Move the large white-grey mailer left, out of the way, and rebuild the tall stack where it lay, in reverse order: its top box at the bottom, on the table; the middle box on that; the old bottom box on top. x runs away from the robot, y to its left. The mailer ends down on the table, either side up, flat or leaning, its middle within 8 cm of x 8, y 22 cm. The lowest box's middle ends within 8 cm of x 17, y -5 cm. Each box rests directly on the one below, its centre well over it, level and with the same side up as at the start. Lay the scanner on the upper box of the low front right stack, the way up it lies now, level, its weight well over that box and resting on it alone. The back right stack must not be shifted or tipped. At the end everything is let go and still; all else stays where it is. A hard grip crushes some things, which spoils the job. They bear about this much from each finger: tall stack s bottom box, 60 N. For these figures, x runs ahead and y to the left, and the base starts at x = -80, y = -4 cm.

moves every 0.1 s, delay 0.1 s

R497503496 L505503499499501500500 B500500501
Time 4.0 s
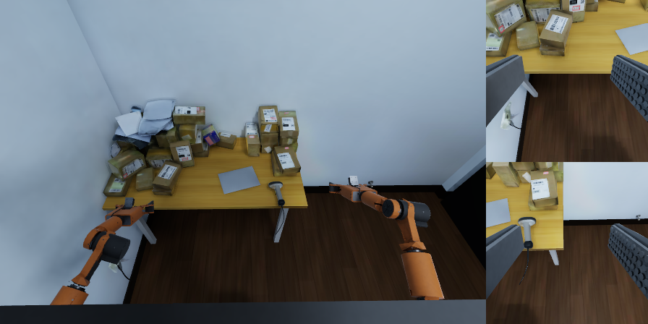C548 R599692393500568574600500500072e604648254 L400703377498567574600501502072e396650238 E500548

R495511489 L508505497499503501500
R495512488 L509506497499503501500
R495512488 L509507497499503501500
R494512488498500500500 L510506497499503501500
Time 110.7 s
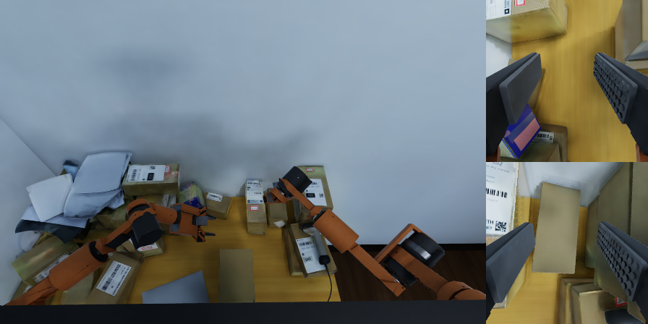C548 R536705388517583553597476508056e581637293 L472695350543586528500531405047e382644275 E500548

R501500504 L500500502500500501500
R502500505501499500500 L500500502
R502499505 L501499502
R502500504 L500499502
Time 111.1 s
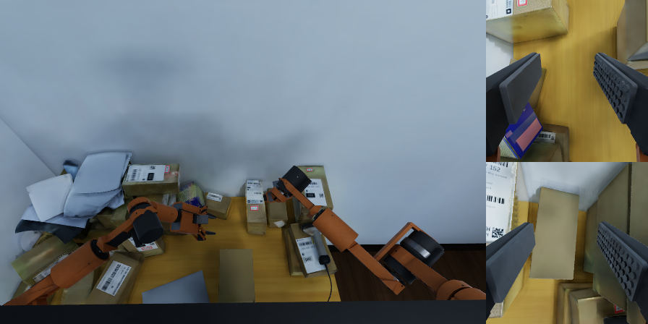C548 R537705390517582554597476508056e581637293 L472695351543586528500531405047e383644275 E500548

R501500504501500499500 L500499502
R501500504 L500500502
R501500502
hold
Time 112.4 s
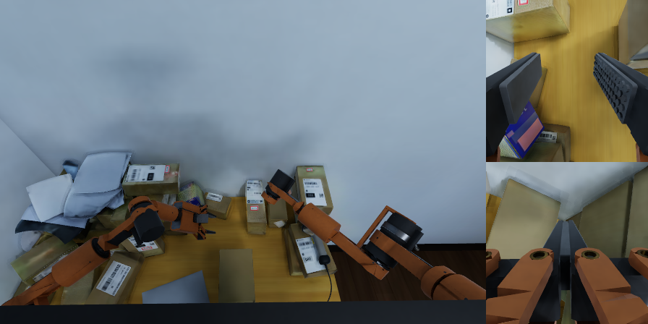C548 R545715401533575558584449519000e569629300 L472695351543586528500531405047e383644276 E500548

R511516517500493485500e433467504
R509515514499498491500e436472505
R505518507498500495500e469493509
R504516509499502498500
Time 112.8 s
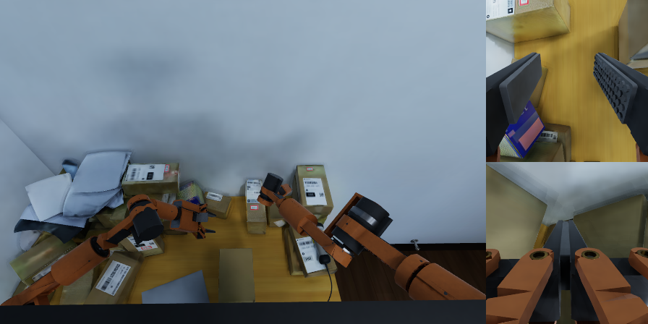C548 R550718405541569560572435525000e549617299 L472691348543586528500531405047e383641273 E500548

R509515509
R505511506500503498500 L500497500
R500510502 L500494500
R497511500e500517500 L500492499
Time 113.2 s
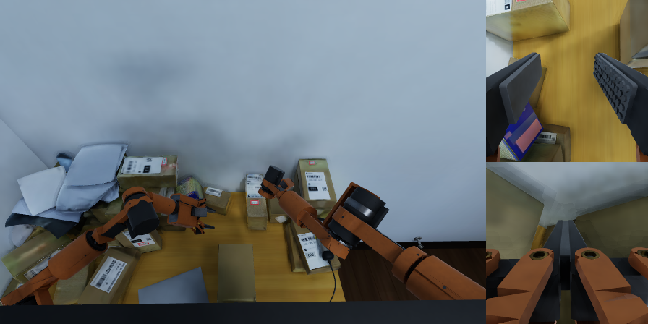C548 R555713407544568559572434523000e551614301 L474683348543586528500531405047e385640276 E500548

R494507495500498501500e536535495 L500491499
R491503490501496502500 L500491500
R498505485500497501500 L499491500
R497504487500497501500 L499493499
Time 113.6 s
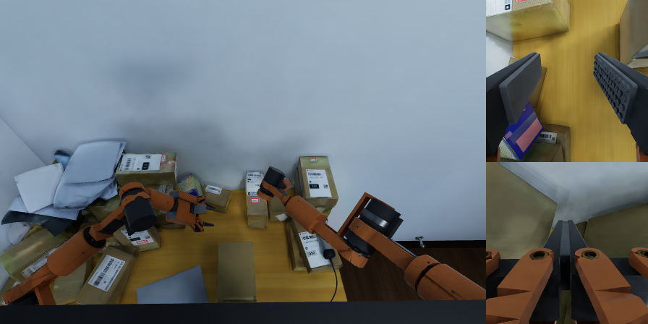C548 R552714405541567562571434525000e562625299 L474682348542586528500531405047e386642277 E500548

R492502489501496502500 L500495500
R492502489501496502500 L500498500
R493503488501496502500
R493502488501496502500e511515483
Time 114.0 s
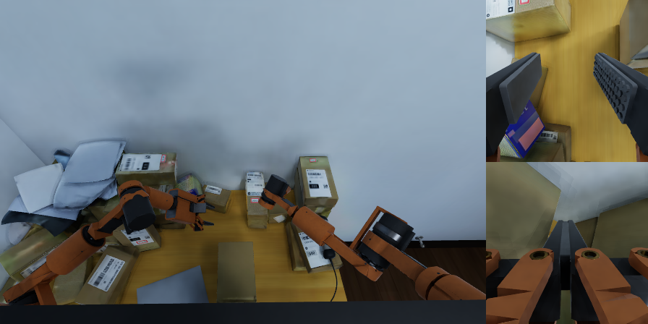C548 R548714400535568565572436528000e571632294 L474680348542586529501531405047e386641277 E500548

R497493491501495502500e518515483
R501485494501495503500
R501488495501501508500
R499492496502505512500
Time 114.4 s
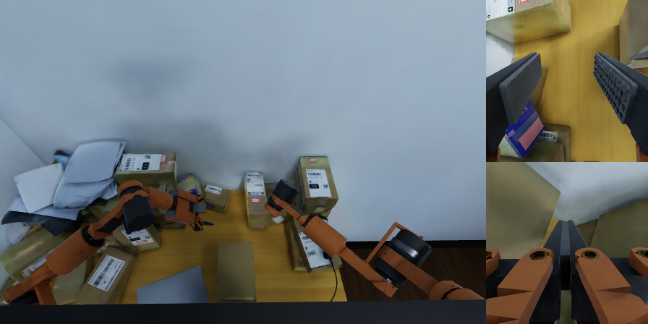C548 R546710397527568568573439532000e579638289 L474680347542586529501531405047e386641277 E500548

R495494496502507514500
R495495495501508515500
R495495495501507515500
R495496495501507515500
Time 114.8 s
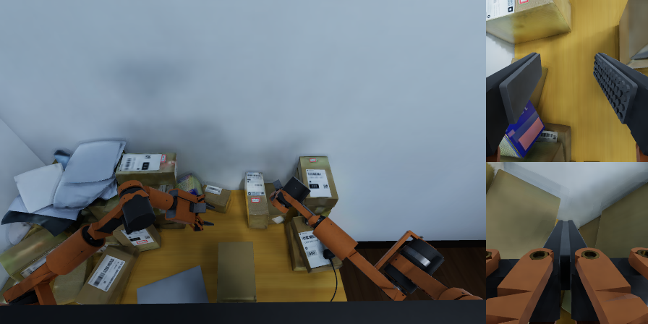C548 R544707395519572567587456523000e584640286 L474680347542586528501531405047e386641277 E500548

R494496495501508515500
R494495495501508515500
R494495495502507515500
R495495495502507515500
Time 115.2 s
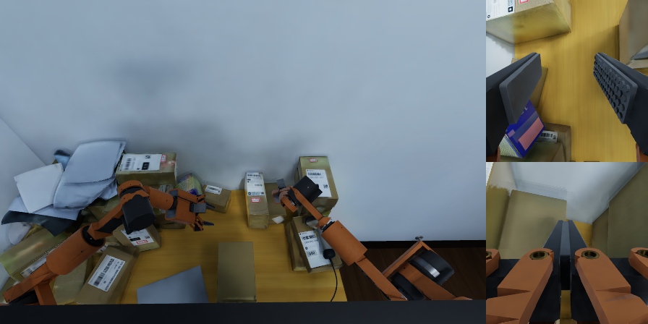C548 R541704392509574566597478511000e587643281 L474680347542586528501531405047e386641277 E500548

R495495495501508515500
R494495495501508515500
R496498497501504508500
hold
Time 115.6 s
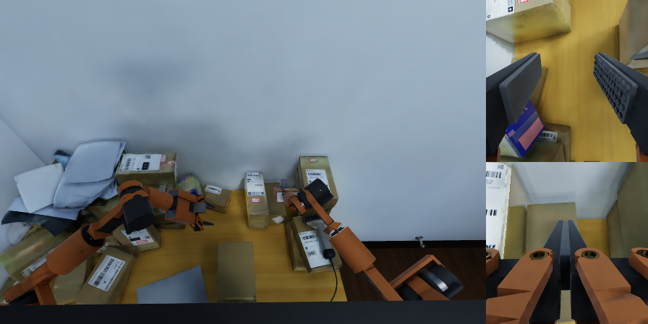C548 R538702390501574567600499500000e589645277 L474680347542586528501531405047e386641277 E500548

hold
hold
R499502506504498501500
R498504511509497502500
R500504507506498501500
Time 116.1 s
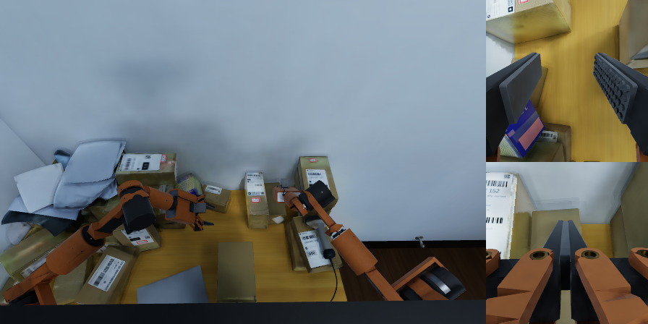C548 R537701392498572570600501501000e590646276 L474680347542586528501531405047e386641277 E500548

R498504507506498500500
R497504511510497501500
R497505512511496501500
R499504507506498500500
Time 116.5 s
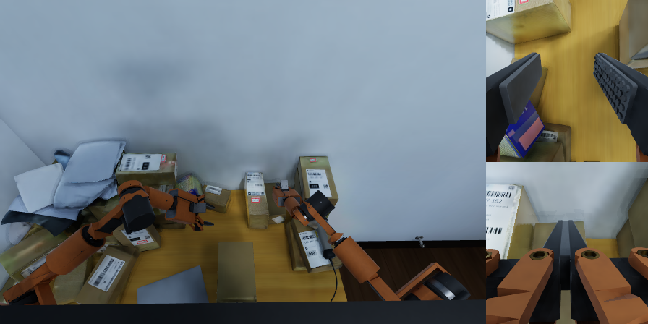C548 R536703397494561579600503506000e592647272 L474680347542586528501531405047e386641277 E500548

R499504507506498500500
R497504512510497502500
R497505512510496501500
R498506511509497500500
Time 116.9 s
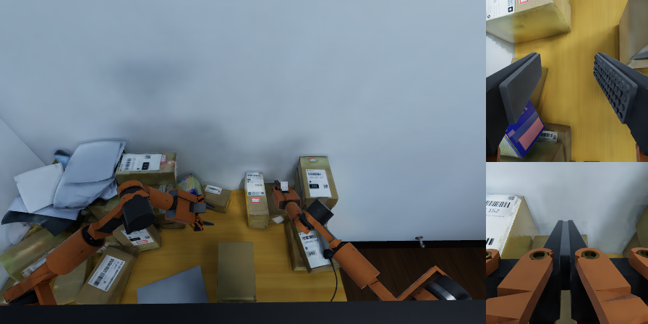C548 R536704401490550586599504510000e592648270 L474680347542586528501531405047e386641277 E500548

R499506512508499500500
R498506509506499500500
R498505510507499500500
R499506512508500499500
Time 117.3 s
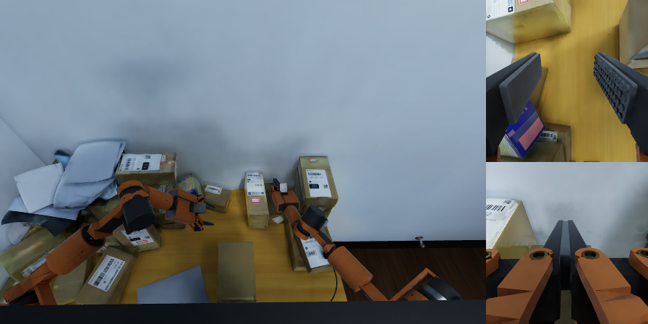C548 R535706405488541590599503512000e588648269 L474680347542586528501531405047e386641277 E500548

R497506510506499499500
R496506509505499498500
R498506510505499498500
R498508507503499498500
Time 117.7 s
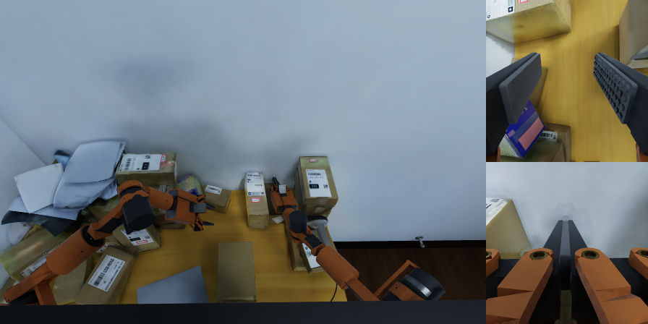C548 R535710410487532594599504512000e581646274 L474680347542586528501531405047e386641277 E500548

R499508506
R499508503
R499507501
R500504495498499499500
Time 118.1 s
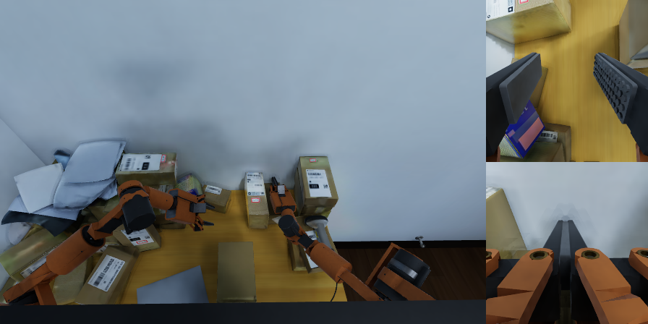C548 R535712412488530595599503512000e578643279 L474680347542586528501531405047e386641277 E500548

R500502489496499499500
R503503486496501502500
R504504486496501501500
R502504493492501501500
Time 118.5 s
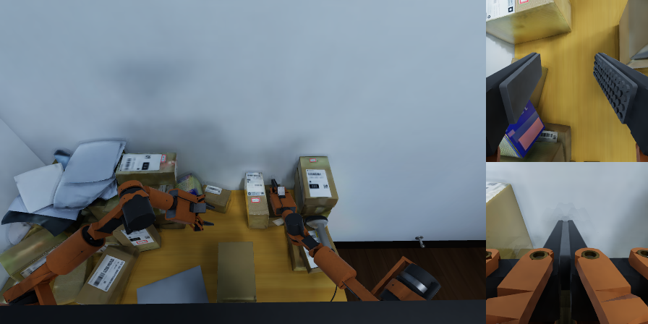C548 R535712409487534593599502513000e580646274 L474680347542586528501531405047e386641277 E500548

R502504499489501501500
R502503502487502503500
R500503501489501502500
R499503502486500502500
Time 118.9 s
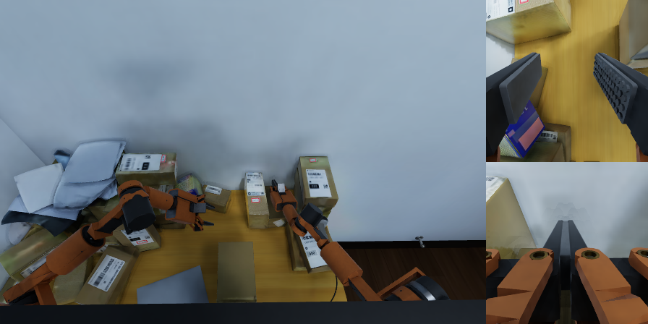C548 R535713408488546588599503513000e581646273 L474680347542586528501531405047e386641277 E500548

R500503503483501501500
R500503503482501500500
R500501496486501500500
R501501489489501501500
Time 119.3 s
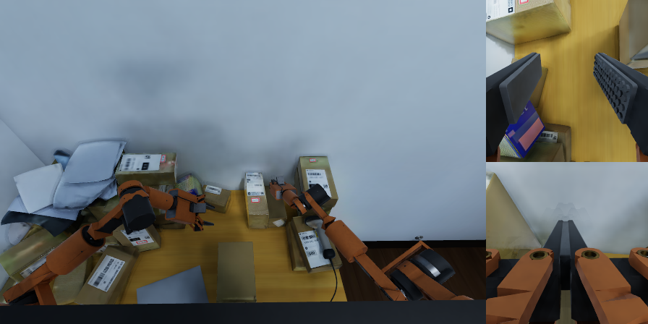C548 R533710410489566574599505511000e584637284 L472676348543586528500531405047e384637279 E500548

R501503486490500500500
R502503486491501500500
R501503486490501500500
R501503486490501499500
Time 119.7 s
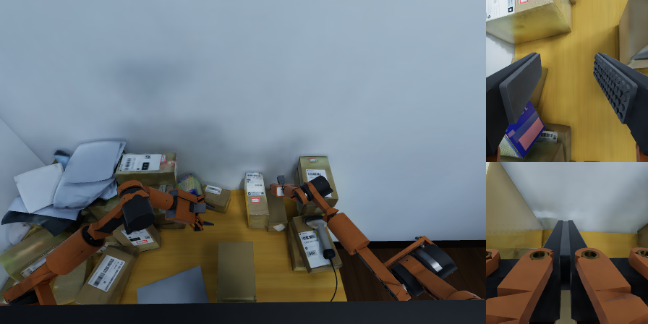C548 R535714404489575565599506510000e587640286 L474680347542586528501531405047e386641277 E500548

R501502485490501499500
R501502486491500500500
R501502487492500500500 L501500500
R501502486491501500500 L502500500
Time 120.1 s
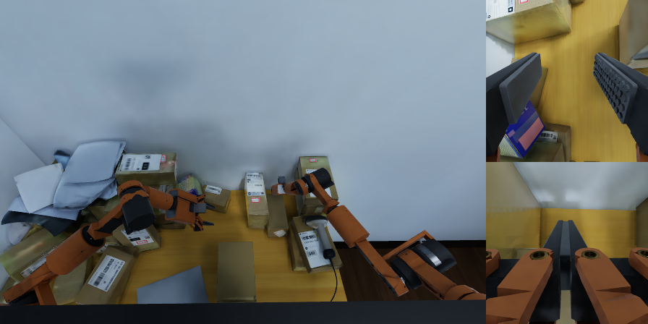C548 R536715398490584554599506508000e587638289 L474680347542586528501531405047e386641277 E500548

R501502485491501500500 L503501500
R500501486492500500500 L503501500
R501501486495501500500 L506501500499500501500
R501501486 L510502501499501502500
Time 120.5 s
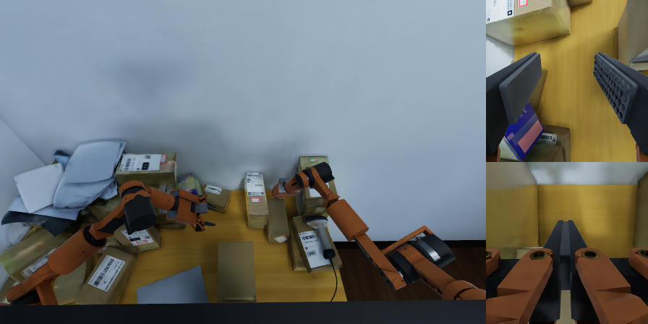C548 R537716392491590543600507506000e586636291 L475680347543586528500531405047e387642277 E500548

R501502485498501500500 L511502501499501502500
R501502485 L511501501
R501502486499502500500 L512501500499501501500
R501502488 L509501500
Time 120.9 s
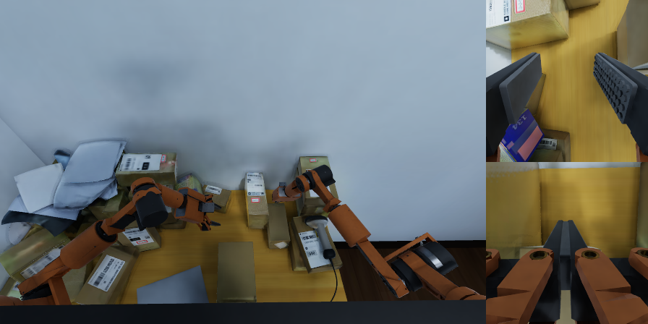C548 R536716386491591540600507505000e587639288 L479681347541587526499529404047e392641280 E500548

R501501488499501499500 L509501501499501502500
R502501486498501500500 L511502500e519501503
R501502485498501500500 L512501500499501501500e520502501
R502502485498502500500e498506489 L512502500498501501500
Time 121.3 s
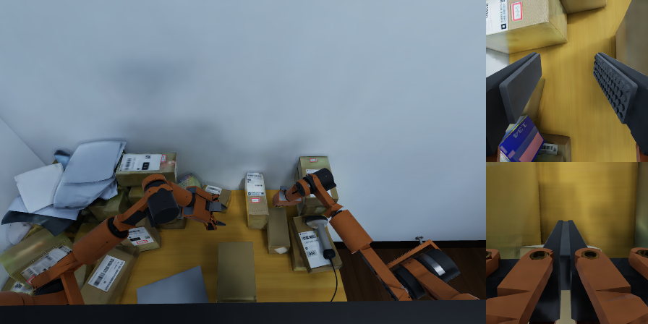C548 R537716380492592539600507502000e588641284 L484681347539589524497528404047e398640283 E500548

R501501486 L512501501499500502500
R500502489 L509501501
R501502488499501500500 L509501500499501501500
R501501486498502500500 L511502500
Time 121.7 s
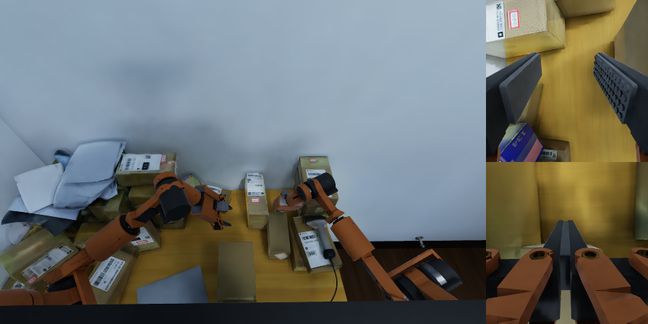C548 R537716375493592538600507501000e588643281 L489682348538590523496526404047e403640284 E500548

R501501486 L512501501499501501500e519500501
R501501490499501500500 L509501500e517501499
R501497497 L509502500
R501491502 L510503500
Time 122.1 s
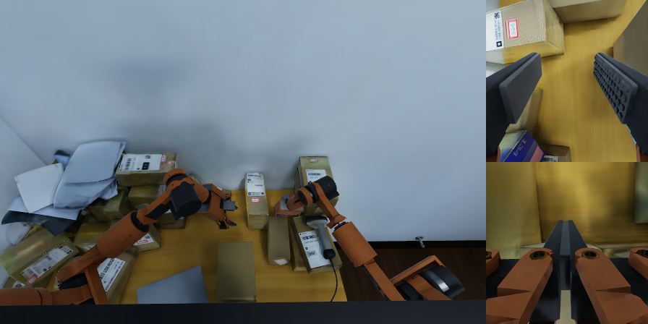C548 R538716370493593536600508499000e589644278 L493682348536591521494525403047e410640285 E500548

R502489500 L512504500
R502489498 L513505501
R503490497 L514505500
R503491497 L512504500
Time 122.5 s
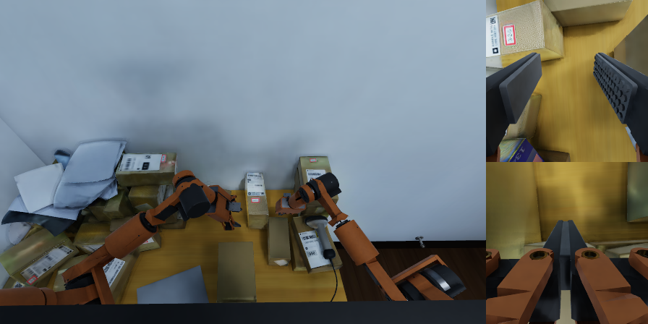C548 R539712369494593535600507499000e589644278 L498685348536591521494524403047e413639285 E500548

R503494493 L510504500
R504495489501500499500 L510505501
R505496488 L511505501
R505496488 L511505500
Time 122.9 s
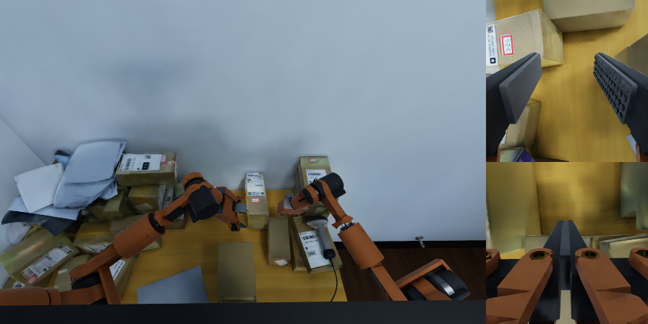C548 R540709366494593536600507499000e591645276 L502687348536591521494524403047e417639285 E500548

R504496488501501500500 L511505500
R504497489 L511504500
R505497488 L510504500
R504497487501500499500 L510505500
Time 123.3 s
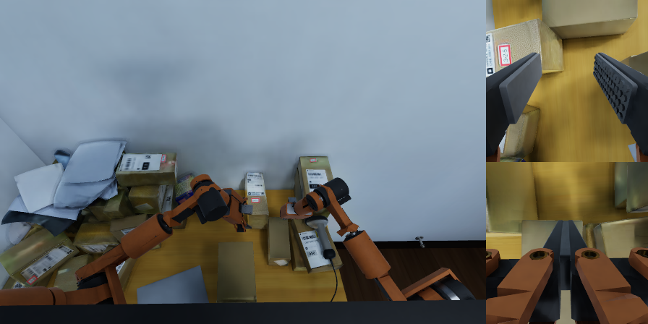C548 R541707361495593537600507498000e593647272 L507688348536591521494524403047e420639286 E500548

R504497487 L510505501
R505497487501500500500 L510505501
R504497488 L509505500
R504498488501501499500 L508505500
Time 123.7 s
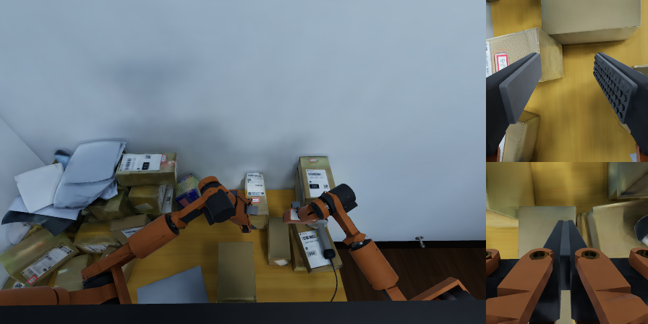C548 R543705356495592538600506498000e596649268 L510690349536591521494524403047e423638286 E500548

R504498490 L508504500
R503499491 L507503500
R502500494 L505502500
R502499494 L505502500
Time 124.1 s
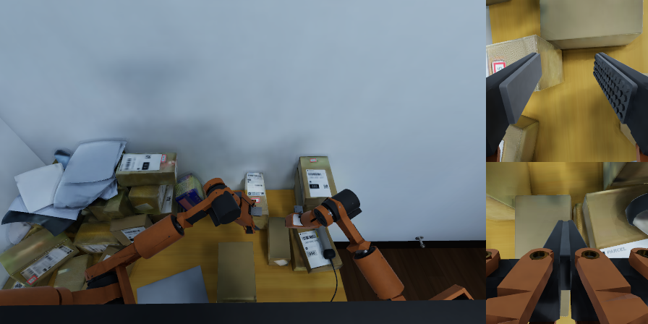C548 R544704352496592539600506497000e597650264 L513692349536591521494524403047e425638286 E500548

R503498493 L505503500
R503499494501500500500e500503490 L505503501
R502500494e500503490 L505502501
R502500494 L504502500
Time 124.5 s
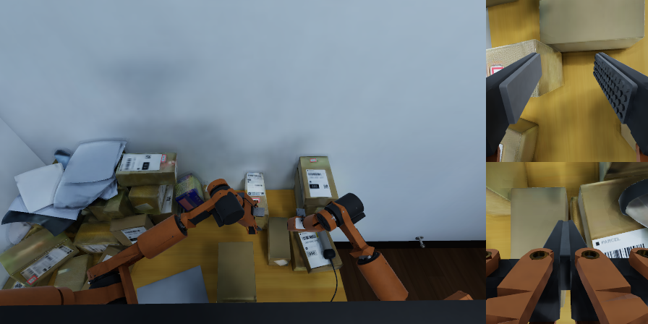C548 R546703349496592540600505497000e598650261 L516693349536591521494524403047e427637286 E500548

R502499495 L504502500
R502499496 L504502500e501497505
R501500496 L503502500e500497505
R501500496501500500500 L503501500
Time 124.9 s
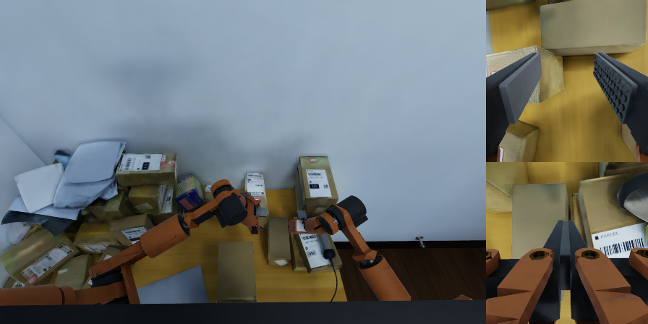C548 R546703347496591540600506497000e599651259 L518693349536591521494525403047e428637286 E500548

R502499495 L503502500
R502500495 L504502500
R502500496 L504502500
R502499496 L504502500
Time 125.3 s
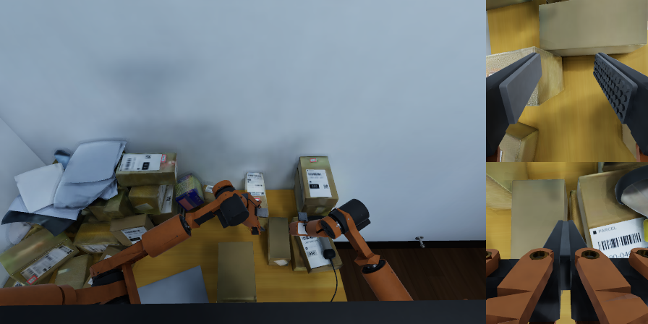C548 R546702345496591541600506498000e600651257 L518694349536591521494524403047e428636287 E500548

R502499495 L503502500
R501499496501501499500 L503502500
R501500498 L502501500
hold
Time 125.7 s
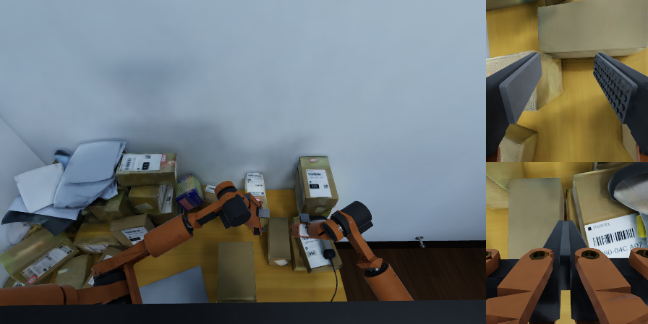C548 R548701344497591542600505496000e600652256 L520695349536591521494524403047e429636287 E500548

hold
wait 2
R500504500499499500500 L501506500499500502500
R501508500 L501512499499499504500
R501509500499500501500 L502513498500499504500
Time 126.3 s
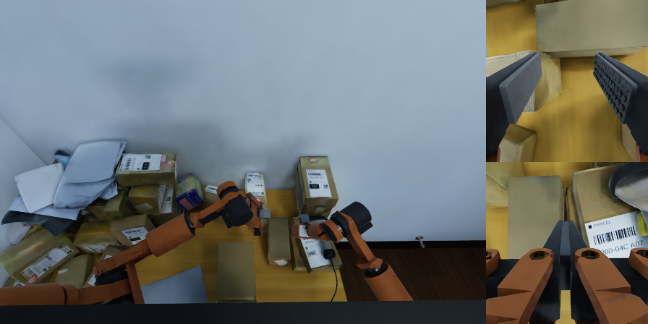C548 R548702344497591541600505496000e600652256 L520697349534592520494523403047e430635287 E500548

R501509500 L502514498500500504500
R501509501499500500500 L501514498500500504500
R501509501 L501513498499499504500
R501508500499500501500 L502514498499499504500
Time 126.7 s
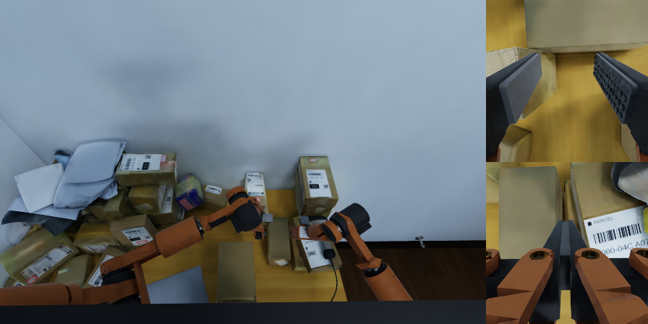C548 R548706344497592540600505496000e601652255 L520703348528594520494522403047e434634287 E500548

R501509500 L502513499500500504500
R501506500499500500500 L501509499
R501506500 L501509499500499503500
R501509501499499501500 L501513498499499504500
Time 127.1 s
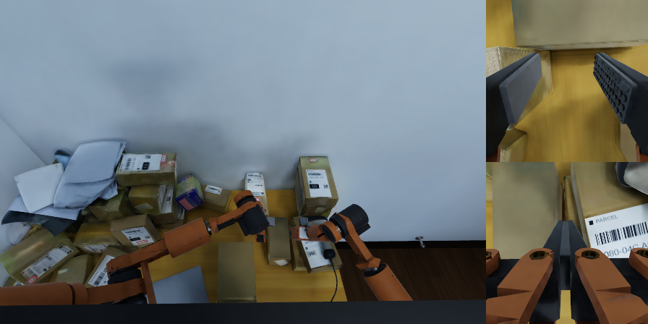C548 R549709344496592538600506496000e601652255 L521708348523595520493522403047e438632287 E500548

R501510500 L502514498499500504500
R501508500499500500500 L502512499500499504500
R500509500 L502511499
R500511500 L501511500
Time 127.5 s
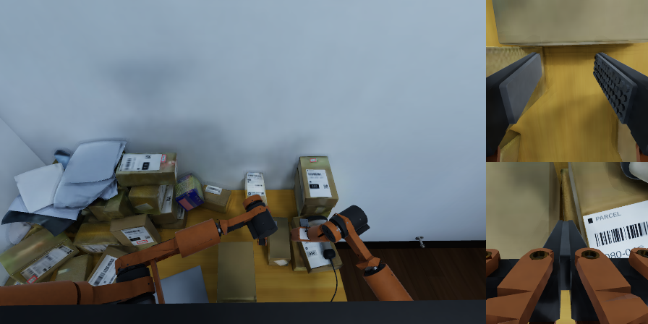C548 R549713344495593537600507497000e602652255 L521713347517597519493520402047e443630288 E500548

R501511500 L500510500
R500508500 L500508500
R500507500 L500508500
R500508500 L501508500
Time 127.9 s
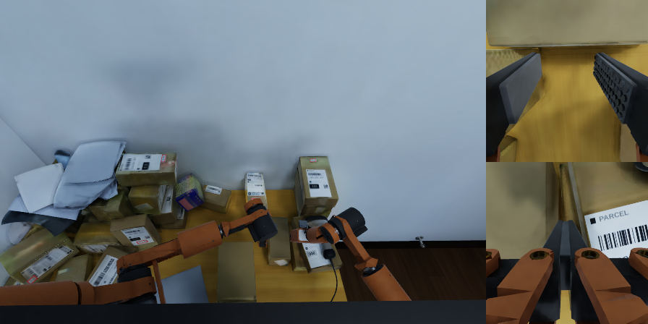C548 R549716344495593537600507497000e602652254 L521717347517597519493521402047e444630288 E500548

R500508500 L501507500
R500507500 L500506500
R500506499 L500506500
R500504500 L500505500
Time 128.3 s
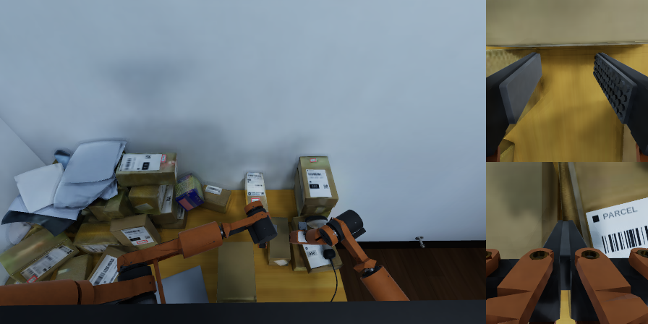C548 R549719344495593537600507497000e602652254 L522720347517597520493521402047e444629288 E500548

R498502500 L502502500
R496501500 L504500500
R495501500 L504500500
R496500501 L504500500
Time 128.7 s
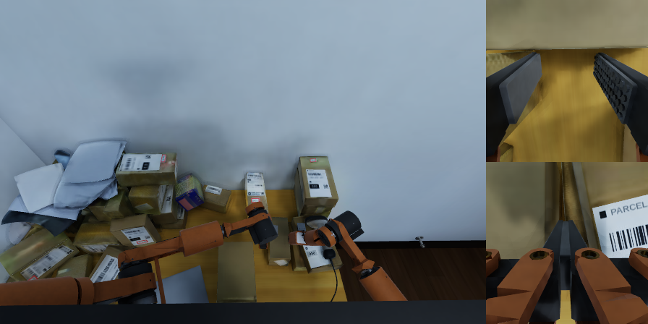C548 R548720344495593537600507497000e601652254 L523721347517597520493521402047e444628290 E500548

R496500501 L504500500
R496501500 L504501500
R495501500 L505501499
R495500500 L504500499
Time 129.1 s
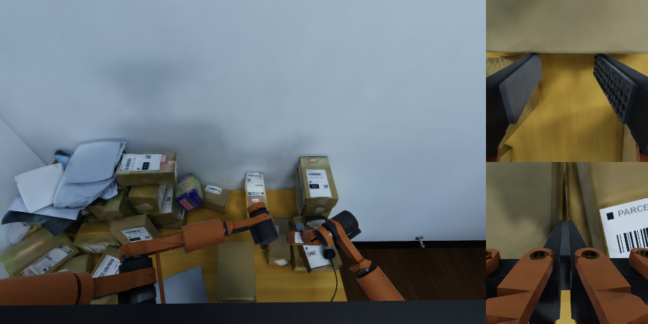C548 R547720344496593537600506497000e600652254 L523721347516597520494521402047e444626292 E500548

R497498500 L503497500
R498496500 L502495500
R498497500 L502497499
R498499500 L502499500
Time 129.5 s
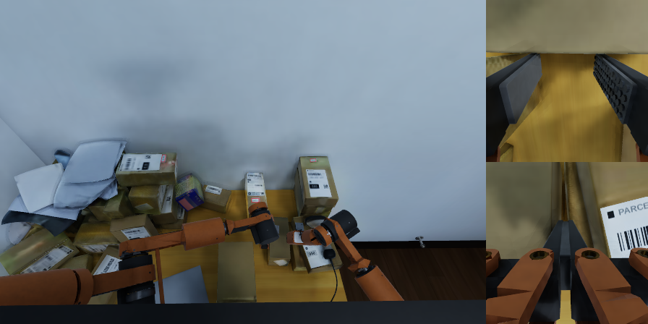C548 R547720344496593536600505496000e599652254 L523721347515597519494521402047e444625294 E500548

L502500500
L503499500
L502500500
hold
R498496500 L502496499
R498492500 L502492499
R499489500 L502489500
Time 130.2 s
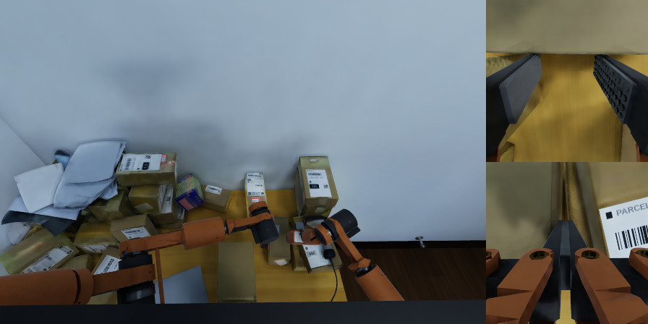C548 R547719344497593536600505496000e599652255 L523720347515597519493521402047e444624294 E500548

R498487500 L502487500e500506493
R498487500 L502486500e501508491
R498491500 L501491499
R499490500 L501491499
